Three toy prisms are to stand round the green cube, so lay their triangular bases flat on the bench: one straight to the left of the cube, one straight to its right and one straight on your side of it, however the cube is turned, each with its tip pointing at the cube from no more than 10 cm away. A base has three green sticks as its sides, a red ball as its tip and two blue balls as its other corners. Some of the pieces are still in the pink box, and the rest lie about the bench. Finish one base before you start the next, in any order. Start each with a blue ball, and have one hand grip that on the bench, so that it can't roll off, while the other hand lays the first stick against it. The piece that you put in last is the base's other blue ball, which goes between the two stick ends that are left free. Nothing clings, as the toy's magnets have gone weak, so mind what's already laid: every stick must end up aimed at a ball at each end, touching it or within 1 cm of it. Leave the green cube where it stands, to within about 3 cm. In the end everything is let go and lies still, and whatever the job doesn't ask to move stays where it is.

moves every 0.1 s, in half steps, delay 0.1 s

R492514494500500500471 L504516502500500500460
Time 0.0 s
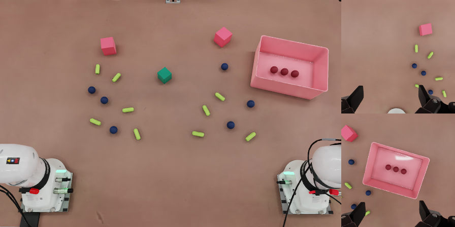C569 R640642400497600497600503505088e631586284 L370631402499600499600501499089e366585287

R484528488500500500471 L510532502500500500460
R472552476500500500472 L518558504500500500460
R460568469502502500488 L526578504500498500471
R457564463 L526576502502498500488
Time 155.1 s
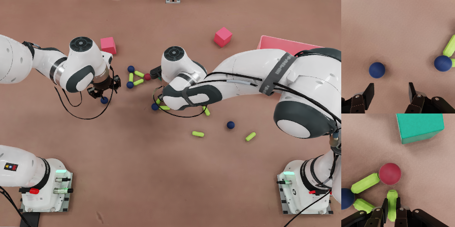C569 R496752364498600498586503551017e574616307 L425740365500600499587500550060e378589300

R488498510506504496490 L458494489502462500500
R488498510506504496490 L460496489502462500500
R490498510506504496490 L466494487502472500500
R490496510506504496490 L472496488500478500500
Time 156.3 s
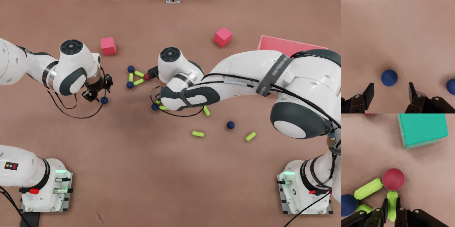C569 R494752365499600500587501550017e573618307 L418742365501600500573499568060e377589300

R506498502 L488506492498492502500
L488506492498492502500
L490504494
L492502496
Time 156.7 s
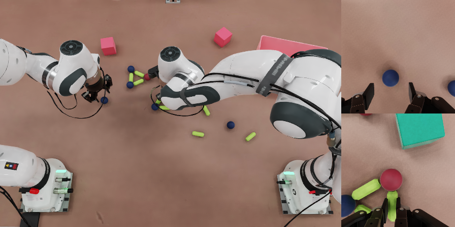C569 R494752366500600500587500549017e573618307 L418743365501600500571500570060e376589300

L496500498
L498500500
hold
hold
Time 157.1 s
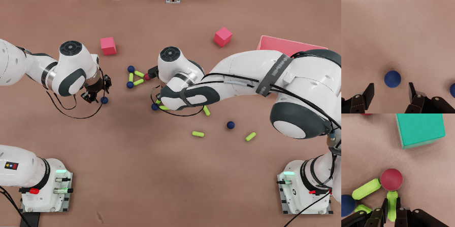C569 R494752366500600500587500550017e573618307 L417743364500600500570500571060e376589300

hold
R500502500 L500514500
R498504502 L500528500
R498506502 L502538500
R498508502 L502546500
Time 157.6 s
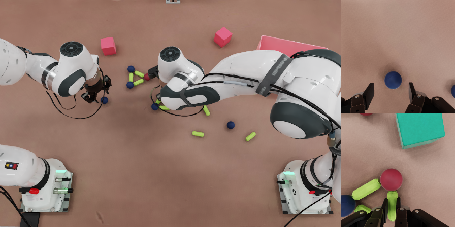C569 R494752366500600500587500550017e573618307 L416744364499600500570501571060e376589302

R498508502 L504544500
R498508502 L504540502
R498506502 L506530504
R498506502 L508524506
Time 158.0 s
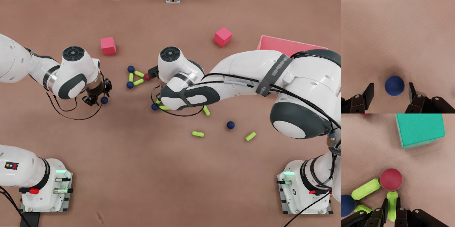C569 R494753366500600500587500550017e573618307 L415750364499600499570501571060e377591307

R498506502500500500518 L510516506
R498504502500500500518 L512512508
R498504502500500500518 L512508508
R496502502500500500510 L512506508
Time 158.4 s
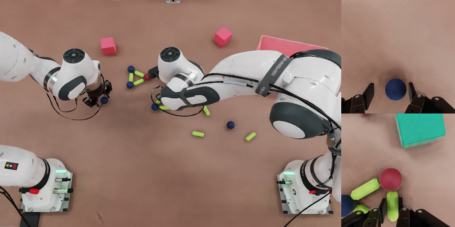C569 R495753366500600499587500550029e573618307 L415753363500600499570501571060e377592310

R496502502 L512504508
L512502508
R500480502 L512502508
R500462500 L510502508
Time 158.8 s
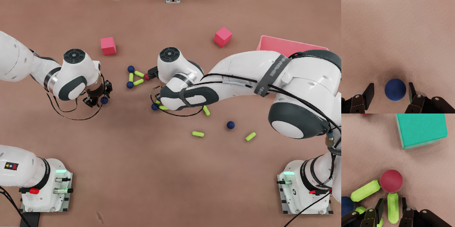C569 R494753366500600500587500550034e573619308 L415753363500600499570501571060e377593311

R514436506498492504500 L510502508502502498460
R528414510496486506500 L506502504500502498460
R534420507496484506500 L502502502500500500460
R556430513492476510500 L500502500500500500460
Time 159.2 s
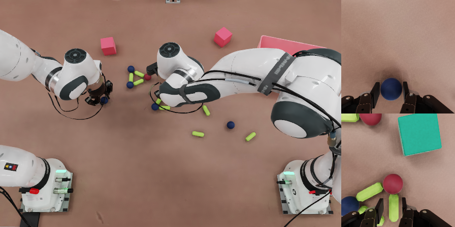C569 R493748369499600500585501553034e574617308 L417753364500600500570500571039e378593311

R572446515490466516500 L498502500500500500465
R582464517488458520525 L498502500500500500465
R584474519486454526525 L498502500500500500465
R582478521488454528524 L500484500
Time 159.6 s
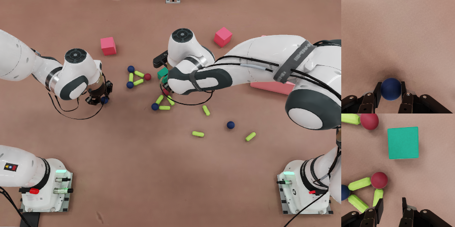C569 R502741375494600497574507567041e582612311 L417753364500600500570500571035e378593311

R578480519490454530512 L500466500
R570478515494456530500 L518442496
R562478511496460530500 L534420489498498500490
R550478503498468524500 L534414485
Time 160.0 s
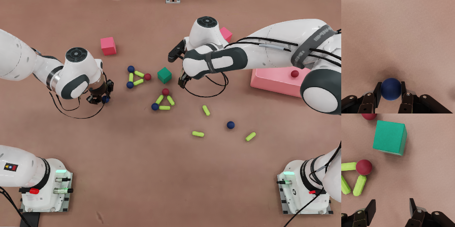C569 R514741382484598489555518582059e591609317 L419751365501600500570499572035e378593310

R544478501498472522500 L546420483500498502490
R540478501498474522500 L556432479500496502490
R540478501498472524500 L570444475500492502490
R534480495498480518500 L558458475498492502490
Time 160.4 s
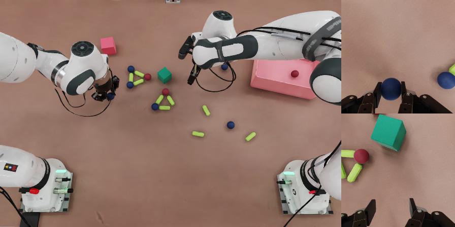C569 R520740386477596486539523589059e597608320 L428743365501600501569499572035e379590304

R536480495498480518500 L564466475498492500490
R538478495498478520500 L568472477498492500490
R540478497498474522500 L578474475498490502490
R534478495498480518500 L564480479496492502490
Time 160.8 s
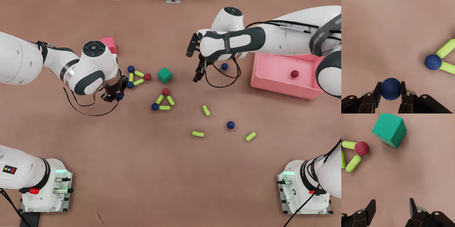C569 R525740389472594483526525593059e601608323 L439739362501600502567498574035e381590302

R536478497498480520500 L570486481496494502490
R536478499500478520500 L574490485496494502490
R538478501500476524500 L584492485496494502490
R530480498500482520500 L568494485496496504490
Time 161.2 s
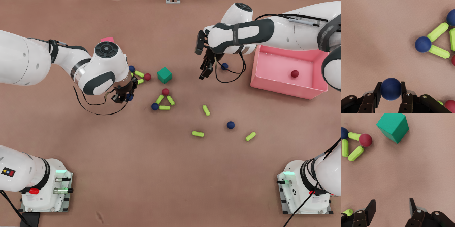C569 R531739392467592480513525596059e606608325 L450737360502600502564498577035e384591303

R530482500500482520500 L572494485496496504490
R530484502500480522500 L576494487496494504490
R532484506500476524500 L586490487496492502490
R524486504500482522500 L568492489496494502490
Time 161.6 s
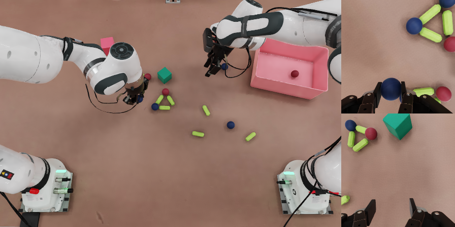C569 R538738395463590477500525597059e610608327 L462736358502600501561498579035e388593306

R524486510500482522500 L572492487496496504490
R522488512502480524500 L574490487498496504490
R524488516502476528500 L586488487498494504490
R514490514502482524500 L570488489498494504490
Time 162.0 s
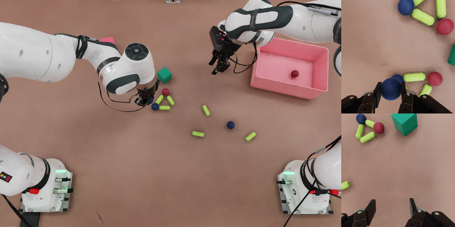C569 R544737397459587474487522597059e614608329 L473736356502600501559498581035e392596309

R516490518502484526500 L572492489498494504490
R516488518502482526500 L574496493498494504490
R520486520504478528500 L584498493498494504490
R514486516502484524500 L568498495
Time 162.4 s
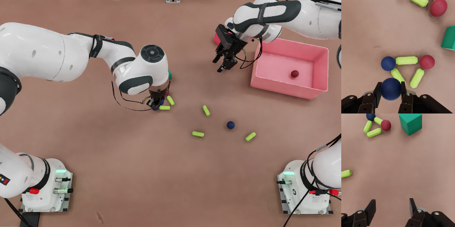C569 R549737400454584472475519595059e618609331 L485735354502600501556498583035e397599312

R520488522504482528500 L570510493498496502490
R526488526506478532500 L572522495498494502490
R522488524504480532500 L562522497498494502490
R526494528507480534500 L552534497
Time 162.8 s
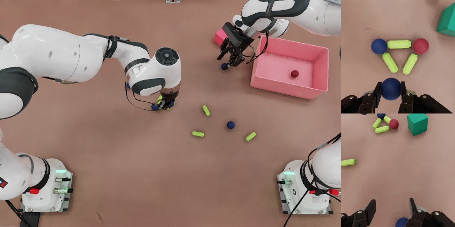C569 R556737404450581469463513592059e623612334 L496738353502600501554498584035e403604315

R524498528507480534500 L540540499
R510498522506484528500 L524530504
R502508516504488524500 L514528506
R494514512502492520500 L510524506
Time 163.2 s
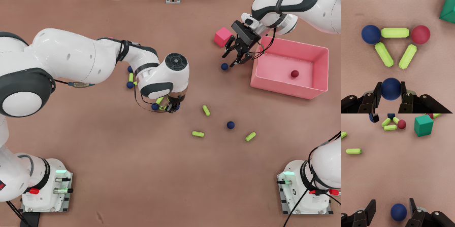C569 R562738407445576466453505588059e628616338 L501745352501600500553500585035e409610318

R488512506502494516500 L506514506
R486504502500498514500 L506512506
R484496500500500512500 L504508506
R486488500500500510500 L504504506
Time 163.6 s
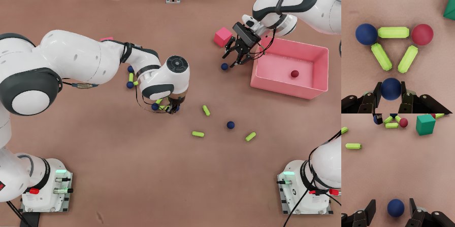C569 R563742409443575465450502586059e629619341 L501749352500600499553501585035e411612319

R486484500500500510500 L504504508
R486484498500500510500 L504504508
R488484498500500510500 L504502508
R490488498498502508500 L504502506
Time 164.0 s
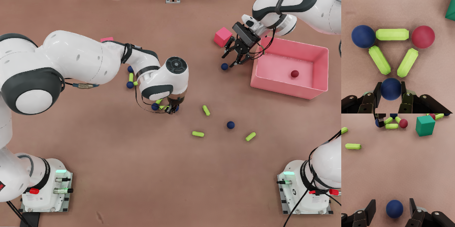C569 R562741409443574465449501586059e629620341 L500752353500600500553500585035e411613320

R494492498498502506500 L504498506
R496498496 L504496504
R496500496 L506494504
R498502496 L506494504
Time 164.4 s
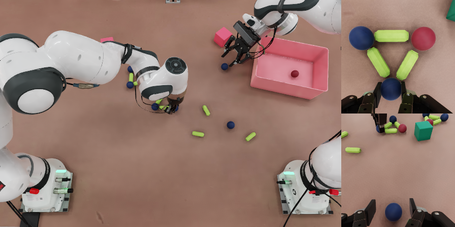C569 R561740409440572465450500586059e631620341 L500753354500600500553500585035e412614321

L506494504
L506494504
L506494502
L504494502
L504494502
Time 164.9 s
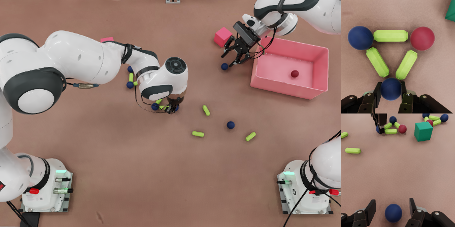C569 R561740409440572465450500586059e631620341 L500753354500600500553500585035e412614321

L502494500
L502496500
hold
hold
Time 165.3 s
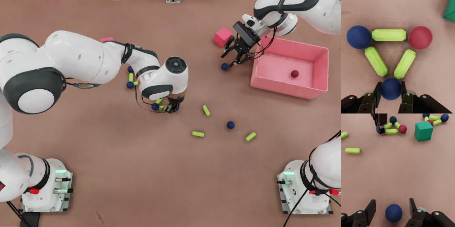C569 R561740409440572465450500586059e631620341 L501752354501600500553500585035e412614321

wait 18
R498514502 L498500498
R498528502 L496500496
R498540502 L498500498
R498546502 L498500498
R496548504 L496502498
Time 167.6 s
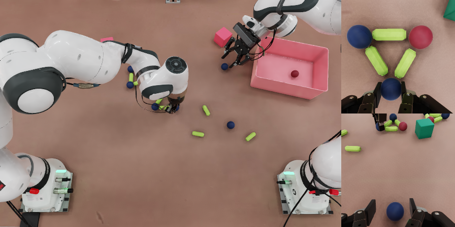C569 R562742408441573465450501587059e630620341 L501752354501600500553500585035e412614321

R494546506 L496504498
R494540506 L498506498
R494534508 L498508498
R494528510 L498506498
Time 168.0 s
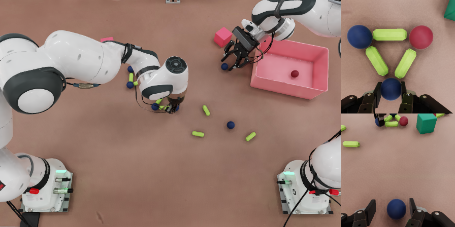C569 R562747407441573465450501587059e630622342 L501752354501600500553500585035e412614321

R492526512 L498506498
R492522512 L498506500
R492518512 L498506500
R492516512 L500506500500498500523
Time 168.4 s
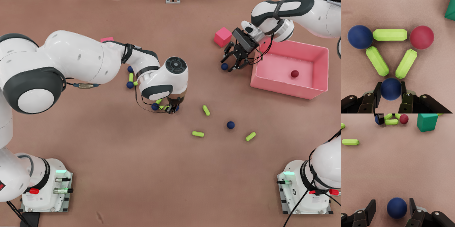C569 R562749407441573465450501587059e630623343 L500753354500600500553500585035e412614321

R492514512 L500504500500498500523
R492514512 L502504502500498500523
R492514512 L502502502500498500518
R492514512
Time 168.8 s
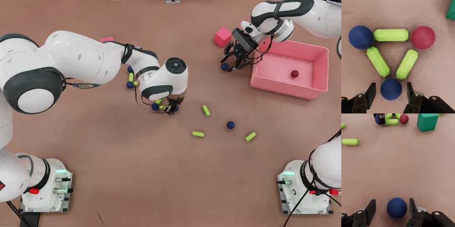C569 R562749407441573465450501587059e630623343 L500753354500600499553500585056e412614321

R494510510
R496506508
L504502500
R502496498 L504500500
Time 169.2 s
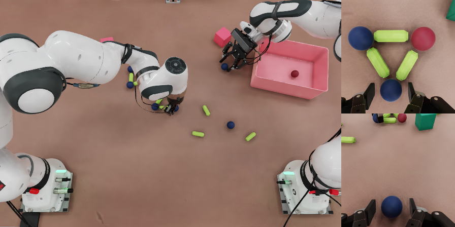C569 R561751409440572465450500587059e630626345 L500753354500600499553500585058e412614321

R502494496 L504500500
R502494494 L504500500
R502494492 L504500500
R502494494500498498460 L504500500
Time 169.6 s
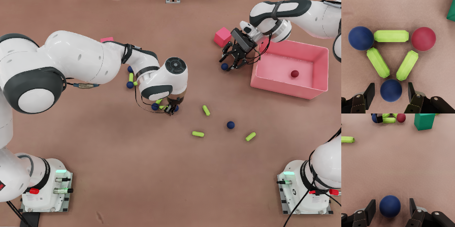C569 R561751409439572465450500587059e630626345 L500753354500600499552501585058e412614321

R504496494500498498460 L504500500
R504496496500500498460 L504500500
R504496496500500498460
R504496496500500498465
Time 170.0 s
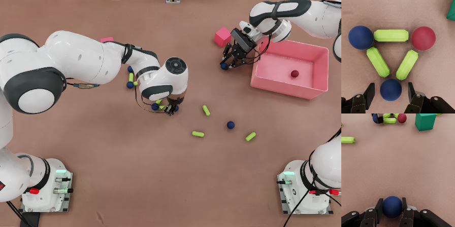C569 R561751409440572465450500586035e630626345 L500753354500600500552500585058e412614321

R504496496500500498465
R504496496500500500465
R504496496
R502498496
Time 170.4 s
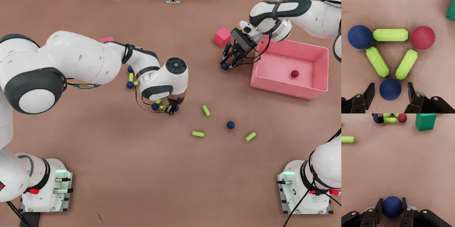C569 R561751409440572465449500586035e630626345 L500753354500600500552500585058e412614321

R502500496
R502500496
L500482500
L500464500
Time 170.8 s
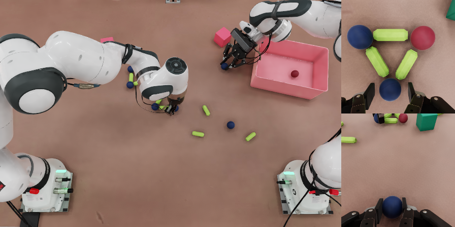C569 R561751408440572465449500586035e630626345 L500753354500600500552500585058e412614321

L514440498502508502500
L526418494504516504500
L522418490504518504500
R498484502 L538426487506528508500
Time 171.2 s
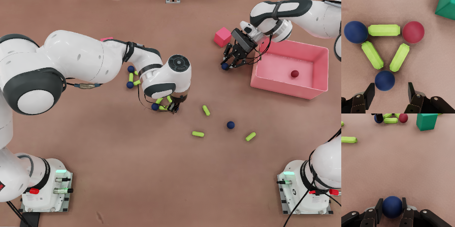C569 R562751408440572465449500586035e630625344 L504748355501600501554498584058e412614320

R498468502 L550442487510536510500
R498466500 L544460489508534510500
R478452498 L554474493510538512484
R456444495 L562488499510540512484
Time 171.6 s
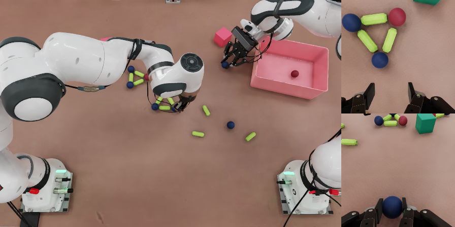C569 R561747409440572465449499586035e631624343 L512739352500600505565496576058e414613316

R450448495 L558498507510536512484
R432462493 L560504509508536512500
R418478493 L560506511510534512500
R404490495 L562502511510536512500
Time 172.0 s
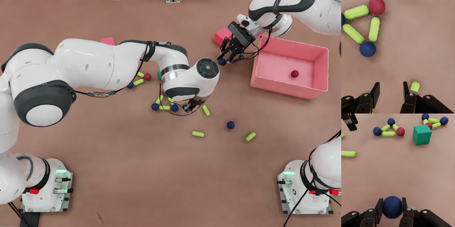C569 R554740408440572465448499586035e629621341 L522738350497600509577496564042e420618315

R420500501 L546500513508528510500
R416506509 L548502511508528512500
R410510515500506500490 L550506513508530512500
R416510519500506500490 L546506515508528512500
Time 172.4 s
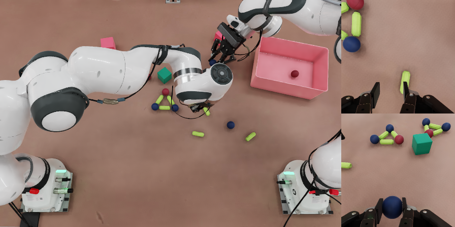C569 R543738405441572464447500585035e625620341 L530739349495599513585497553042e426625314

R412520521500506502490 L540520513508524510500
R416528521498506502490 L530528516506518510500
R432530523498506502490 L516526518506514508500
R446538523498506502490 L508514518504510506500
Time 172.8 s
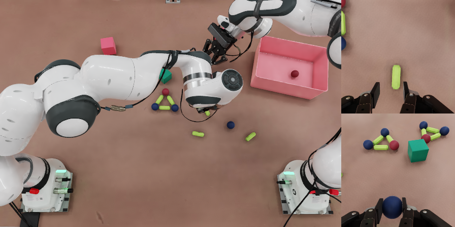C569 R534738404442573464447500585035e620622342 L536742349494599516590498544042e431631313

R456544525498506502490 L500502520504508504500
R466540525498506502490 L496492518504506504500
R472542522498506502490 L494488518504506504500
R476540522500506502490 L494488516504506504500
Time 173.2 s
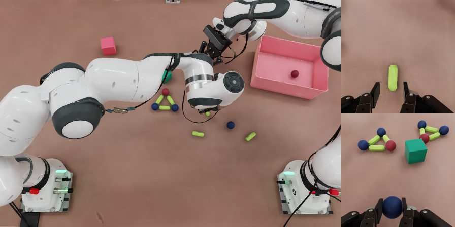C569 R530742405441573464448500585035e619625343 L537744349494598517590499543042e432634313

R478536522 L494492512502504504500
R478536520 L494494506
R478534520 L496498502
R478530518
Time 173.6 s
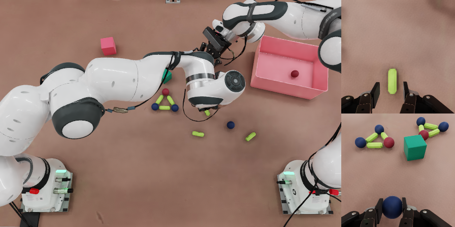C569 R530745405441572464449501586035e618627344 L537743351492598518591499541042e432634313

R478530518
R480530518
R480530518
R480530520
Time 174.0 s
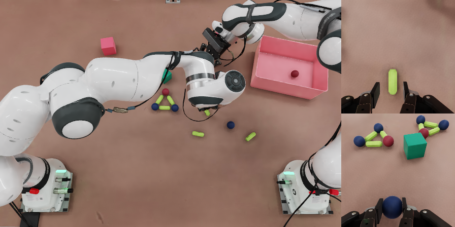C569 R529746405441572464449501586035e618628345 L536743351492598518591500541042e432634313

R480526520
R480524520
R480522518
R480522518
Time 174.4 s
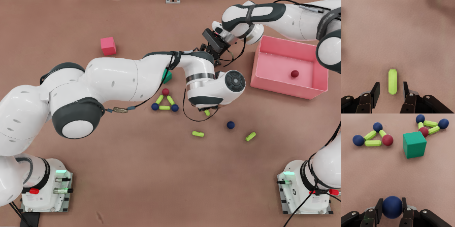C569 R529747405441572464449501586035e618629345 L537743351492598518591500541042e432634313

R482522518
R484520516
R490516512
R496510508
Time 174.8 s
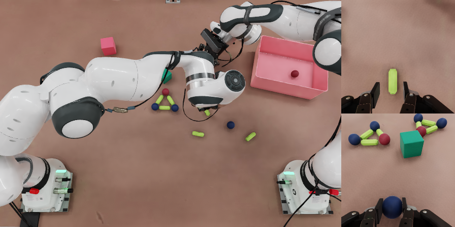C569 R527749407440572465450500586035e617631346 L536743351492598518591500541042e432634313

R500502504
R502494500
R502492498
R502492496
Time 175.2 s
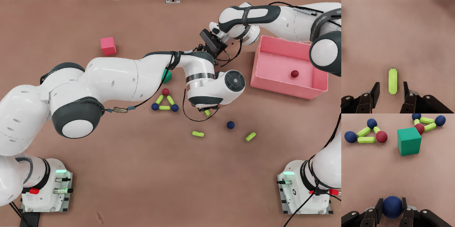C569 R527751408440572465450500587035e616633347 L536743351492598518591500541042e432634313

R502494494
R502494494
R502494494
R502494494
R502494494
R504494494
R504496494
R504496494
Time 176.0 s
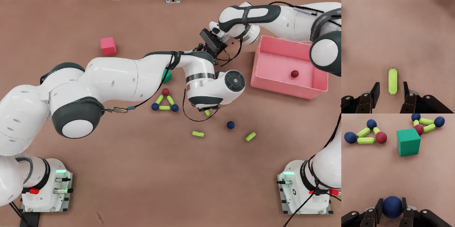C569 R527750408440572466450499587035e616632347 L536743351492598518591500541042e432634313

R504498494
R504500496
hold
hold
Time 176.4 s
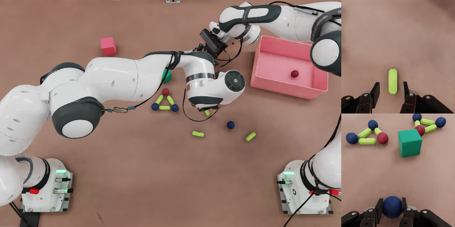C569 R527750407440572465450500586035e616632347 L536743351492598518591500541042e432634313

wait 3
R500502502 L500514500
R500506502 L500528500
R500510502 L500540502
R498514502 L504546502
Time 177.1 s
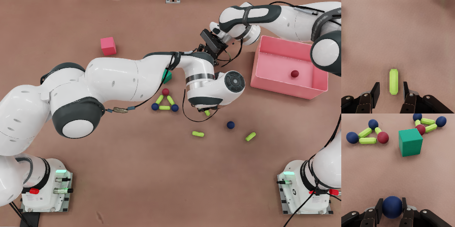C569 R527750407440572465450500586035e616632346 L536744351492598518591501540042e432635313

R498514502 L506544504
R496512502 L508538506
R496512502 L510528508
R496512502 L510520508
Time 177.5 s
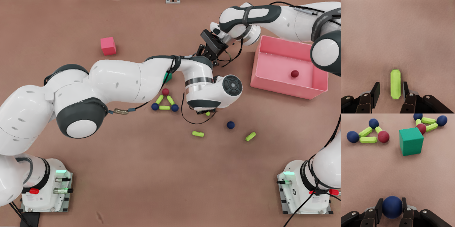C569 R528750407440572465450500586035e616632347 L535751350491598517592502540042e433637314

R496510504 L512516510
R496510504 L512512510
R494506506 L512510510
R494504508 L514508508
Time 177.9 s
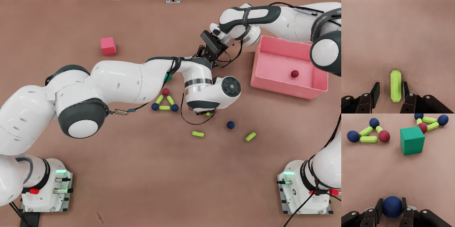C569 R528751406440572465449500586035e616632347 L535753350491598517592502540042e434638314

R494504508 L514506508
R496504508 L514504508
R496504506 L514504508
R496504504 L514504508
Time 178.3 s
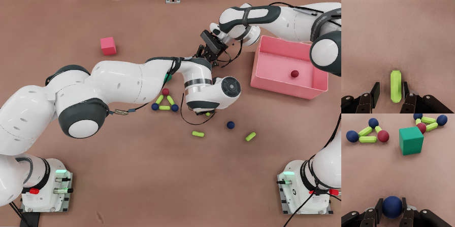C569 R527751407440572465450500586035e616632347 L535753350491598517592502540042e434639314

R498504502 L512504508504498498460
R498504500 L510502506502498498460
R498504500 L508502502502500500460
R498504500 L504500500500500500475
